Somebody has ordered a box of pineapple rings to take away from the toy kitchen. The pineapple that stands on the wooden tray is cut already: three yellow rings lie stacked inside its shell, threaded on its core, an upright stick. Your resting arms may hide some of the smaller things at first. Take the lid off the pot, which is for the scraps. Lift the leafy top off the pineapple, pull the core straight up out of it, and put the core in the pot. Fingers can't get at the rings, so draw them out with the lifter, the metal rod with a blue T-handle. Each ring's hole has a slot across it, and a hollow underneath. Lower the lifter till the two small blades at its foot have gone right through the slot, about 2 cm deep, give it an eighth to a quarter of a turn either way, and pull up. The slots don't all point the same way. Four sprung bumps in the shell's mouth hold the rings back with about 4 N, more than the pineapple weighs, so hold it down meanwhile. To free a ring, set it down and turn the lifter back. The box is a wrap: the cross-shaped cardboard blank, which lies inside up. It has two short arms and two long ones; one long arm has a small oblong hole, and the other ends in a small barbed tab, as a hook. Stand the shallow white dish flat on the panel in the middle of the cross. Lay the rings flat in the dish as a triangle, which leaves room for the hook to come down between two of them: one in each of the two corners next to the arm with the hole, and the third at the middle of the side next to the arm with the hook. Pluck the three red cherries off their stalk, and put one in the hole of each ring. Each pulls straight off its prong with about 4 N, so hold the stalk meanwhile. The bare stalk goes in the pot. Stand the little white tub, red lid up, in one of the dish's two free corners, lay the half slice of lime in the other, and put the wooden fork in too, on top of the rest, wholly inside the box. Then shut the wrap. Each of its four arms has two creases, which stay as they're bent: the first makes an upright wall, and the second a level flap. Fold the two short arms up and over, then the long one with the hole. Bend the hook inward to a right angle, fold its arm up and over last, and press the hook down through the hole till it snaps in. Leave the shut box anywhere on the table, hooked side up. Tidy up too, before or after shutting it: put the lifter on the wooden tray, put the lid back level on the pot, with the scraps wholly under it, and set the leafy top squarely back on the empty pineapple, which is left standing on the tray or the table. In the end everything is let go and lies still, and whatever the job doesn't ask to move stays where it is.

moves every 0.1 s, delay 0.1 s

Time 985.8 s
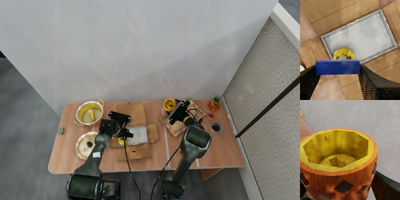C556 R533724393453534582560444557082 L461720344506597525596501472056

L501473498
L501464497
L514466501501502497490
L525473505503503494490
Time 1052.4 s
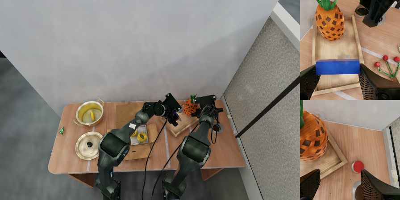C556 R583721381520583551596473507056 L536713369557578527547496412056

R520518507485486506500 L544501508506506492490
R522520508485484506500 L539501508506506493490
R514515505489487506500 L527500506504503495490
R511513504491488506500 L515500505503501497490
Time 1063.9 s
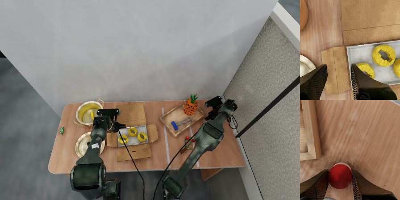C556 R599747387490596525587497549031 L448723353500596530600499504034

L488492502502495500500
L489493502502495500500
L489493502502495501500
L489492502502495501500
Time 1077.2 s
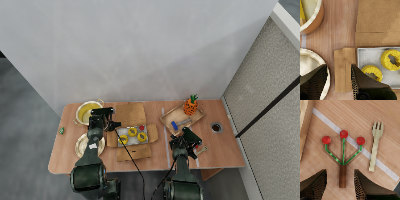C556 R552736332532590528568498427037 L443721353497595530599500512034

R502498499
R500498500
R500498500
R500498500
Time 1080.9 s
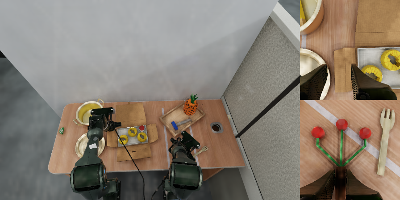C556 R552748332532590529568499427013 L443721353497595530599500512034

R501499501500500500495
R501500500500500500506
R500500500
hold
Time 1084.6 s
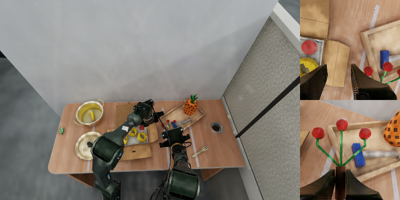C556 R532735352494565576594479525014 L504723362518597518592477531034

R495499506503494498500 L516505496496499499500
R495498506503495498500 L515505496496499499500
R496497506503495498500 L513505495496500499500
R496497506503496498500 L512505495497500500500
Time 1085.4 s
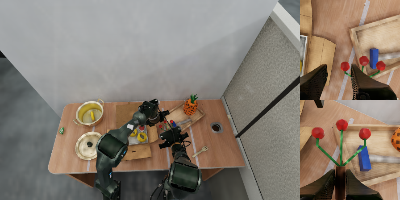C556 R530737353490565575591475534014 L512724363521596517591474534034

R498494505503498500500 L504504495497500501500
R498494504 L502504495497501501500
R499495504 L502504495497501501500
R499495503 L502505495
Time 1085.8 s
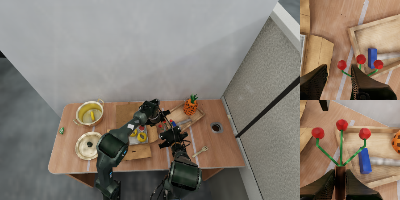C556 R530737354489564576590474535014 L513724362521596516590474535034

R499496503 L502504496
R499496502 L501502497
R500497502
R500498501
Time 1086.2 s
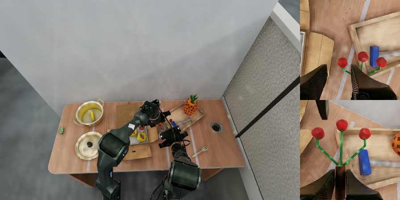C556 R530736354489564576590474535014 L513725361521597514591476534034

hold
hold
hold
L503505500499500499500
L506511500498501499500
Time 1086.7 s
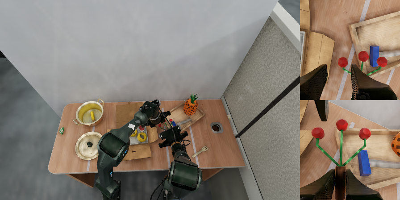C556 R530736355489563577590474535014 L513725361521597513591476535034

L506510500
L506510502
L506509504501501498500
L506509505
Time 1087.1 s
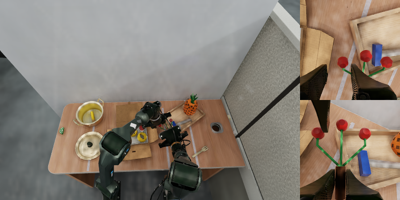C556 R530736355489563577590474535014 L515729361521597510591476535034

L504509504
L503509503
L502510502
L502511502
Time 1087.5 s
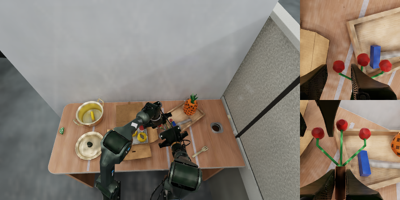C556 R530736355489563577590474535014 L516731362523597511590475535034

L502511501
L501508501
L500505501
L500503500
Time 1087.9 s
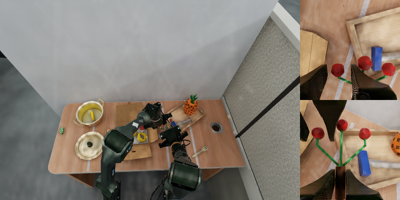C556 R530736355489563577590474535014 L516733362523597511590475535034

L500503500
L500503500500501500495
L500503500500501500495
L499502500500501500495
L499502501500500500495
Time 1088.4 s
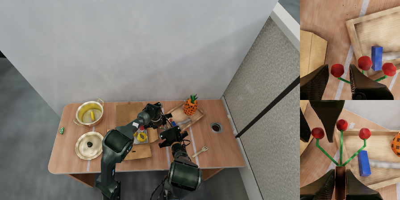C556 R530736355489563577590474535014 L517733362523597511591475534030

L499501501500500500495
L499500501500500500495
L499500501500500500495
L500500500500500500495
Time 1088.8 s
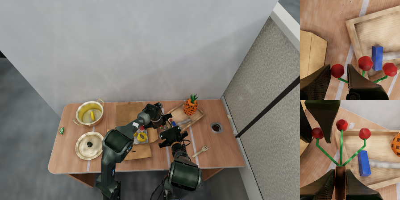C556 R530736355489563577590474535014 L517733362523597511591475534023

L500500500500500500495
L500500500500500500495
L500500500500500500495
L500500500500500500495
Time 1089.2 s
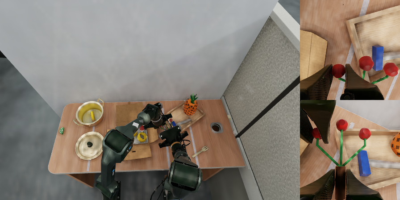C556 R530736355489563577590474535014 L517734362523597511591475534018

L500499500500500500495
L500499500500500500495
L500499500500500500507
hold
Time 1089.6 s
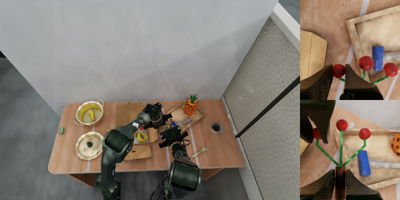C556 R530736355489563577590474535014 L517734362523597511591475534017

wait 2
L499495505502499500500
L497491509504498499500
L496488512506497499500
L495484516507496499500
L494481519509495498500
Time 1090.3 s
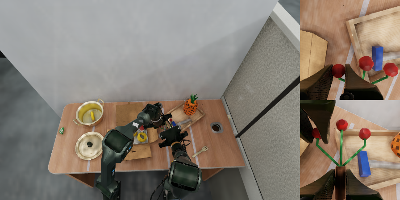C556 R529735355488562577590474535014 L516733362523597512591475534017

R501502498 L494479522510495498500
R501504497 L493477524511495497500
R501505496 L492476526511494497500
R501506495 L492475526511494496500
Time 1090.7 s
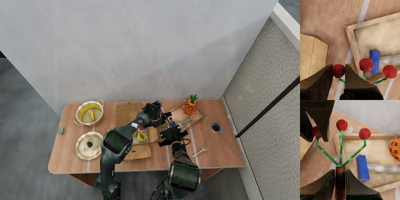C556 R529735356488561578590474534014 L515730366523596518589472536017

R501505496 L494476521510494496500
L495481514507494497500
R499498502 L496484512506494497500
R499498502 L496488509504495497500
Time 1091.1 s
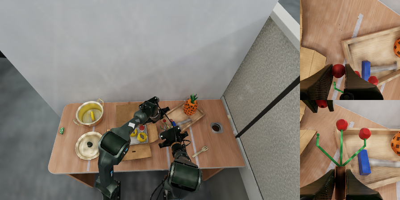C556 R530736354489564576590474534014 L514725370524594525586467538017

R499498502 L497490508504497498500
R499498502 L498492506503498499500
R499499501 L498493504
R499499501 L498494504
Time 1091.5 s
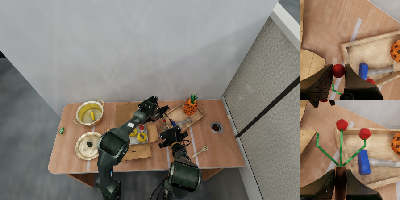C556 R530736354489564576590474534014 L513724371525593527585466540017

R499499501 L498494504
L498495504
L499496503
L499498502
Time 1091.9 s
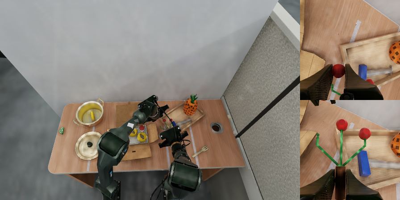C556 R530736355489563577590474535014 L513723372525592529585465540017

hold
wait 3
L492500492497501502500
L483501484495502505500
L474510475491502508500
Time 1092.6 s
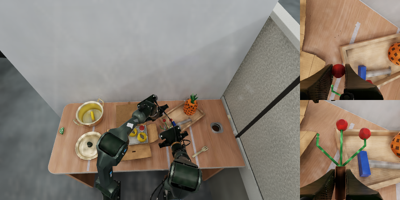C556 R530736355489563577590474535014 L511721371524592530584465540017

L469520468489503510500
L467527466488504511500
L475522474490503509500
L476521475491503508500
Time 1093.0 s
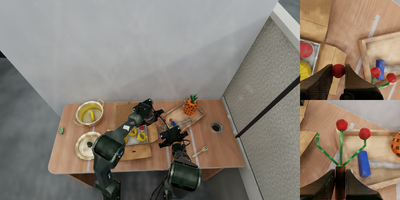C556 R530736355489563577590474535014 L503726363517597520588476542017

L476520475491503508500
L475520474491504508500
L477519476491503508500
L482515480492503506500
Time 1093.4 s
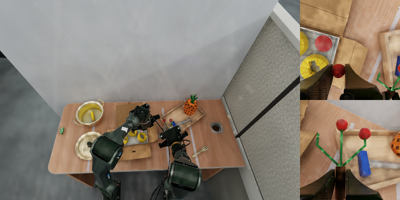C556 R530736355489563577590474535014 L497731357511599513590484541017

L485512483493502506500
L487511484494503505500
L487510485494502505500
L488510485494502504500
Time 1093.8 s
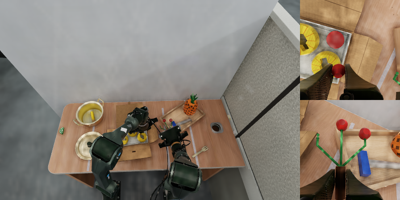C556 R530736355489563577590474535014 L493733354508599509591489540017

L489509486495502504500
L489509486495502504500
L490509486495502504500
L491508487495502504500
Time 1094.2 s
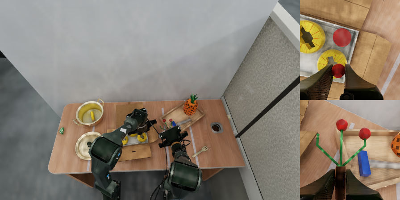C556 R530736355489563577590474535014 L492735352506600508591491540017

L493507489495502503500
L494505491496501502500
L495505491496501502500
L495505491496501502500
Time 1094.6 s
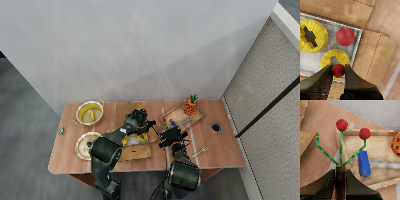C556 R530736355489563577590474535014 L491735352505600507591492540017

L496505491496501502500
L496504492497501502500
L498503495
L499502498
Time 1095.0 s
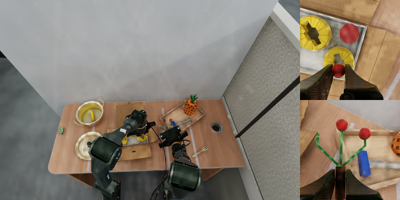C556 R530736355489563577590474535014 L490736350504600504592495539017

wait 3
L501504499
L501507498
L502509498
L502508500
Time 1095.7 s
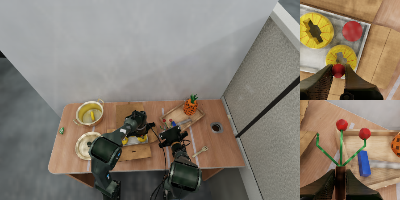C556 R530736355489563577590474535014 L489737348503600502592496539017

L503508502
L503509502
L503511502
L503509502
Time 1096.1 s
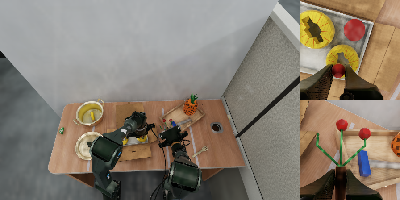C556 R530736355489563577590474535014 L489739348503600502592496539017

L503506502
L503503502
L503503502
L502502502
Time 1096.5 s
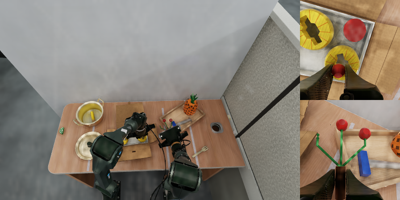C556 R530736355489563577590474535014 L489741348503600503592496539017

L501502501
hold
hold
hold
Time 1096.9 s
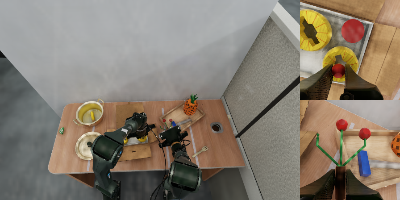C556 R530736355489563577590474535014 L489741349503600503592496539017

hold
L500500500500500500514
L500500500500500500513
L500500500500500500507
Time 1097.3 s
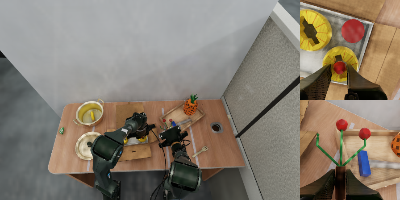C556 R530736355489563577590474535014 L489741349503600503592496539029

hold
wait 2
L501487500
L502474501
L517463509501501496500
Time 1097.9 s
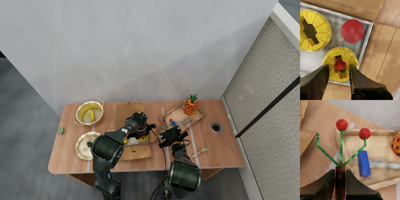C556 R530736355489563577590474535014 L490740349503600503592496539029

L531456516502501494500
L538461519503502492500
L540469517502502492500
L536478514501501493500
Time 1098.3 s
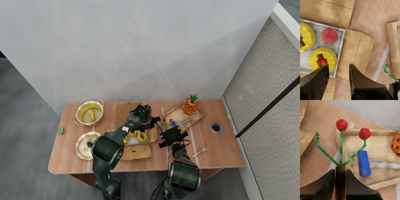C556 R530736355489563577590474535014 L500727356510599508592487537029

L536483513500501494500
L534487513500501494500
L531489512500501494500
L526491510500501495500
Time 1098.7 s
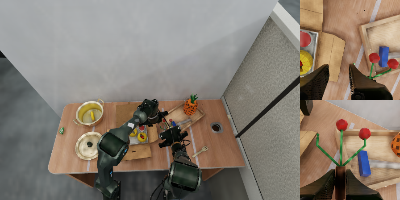C556 R530736355489563577590474535014 L511724362516598510592482535029

L517492506500500496500
L514494504500500497500
L513495504500500497500
L513495504500500497500
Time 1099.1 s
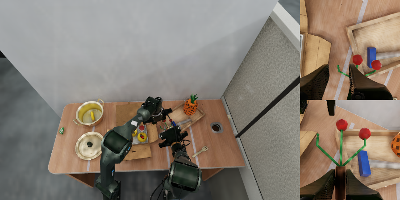C556 R530736355489563577590474535014 L516723364519598511592479534029

L512495503500500497500
L511494503500500497500
L511494503500500497500
L511494503500500497500
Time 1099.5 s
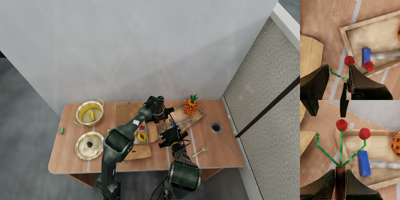C556 R530736355489563577590474535014 L518723366520597511591477534029

L510495503
L507495501
L505495500
L503495499
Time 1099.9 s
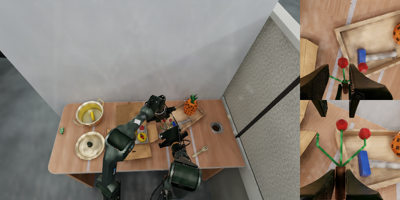C556 R530736355489563577590474535014 L520723367521597512591476534029

L502495499
L502496498
L502496499
L502496499
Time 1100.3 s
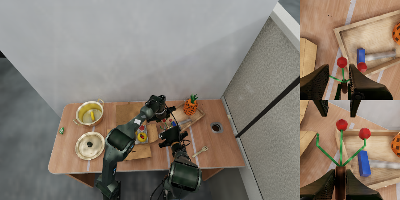C556 R530736355489563577590474535014 L521722367522597512591476534029

L501497499
hold
hold
hold
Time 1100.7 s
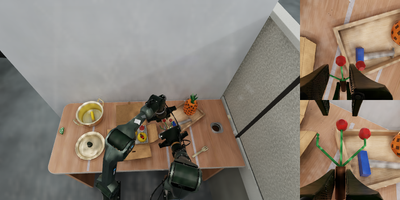C556 R530736355489563577590474535014 L521722367522597511591475534029

L502506501
L503511501
L503512501500500501500
L504514502
L504514502
L503513503
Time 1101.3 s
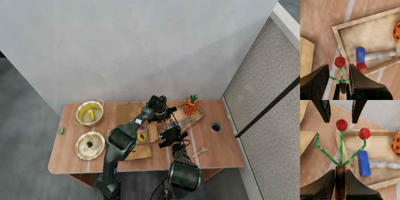C556 R530736355489563577590474535014 L522725367522597510591476534029

L502511503501499501500
L501511503
L501512503
L501513503
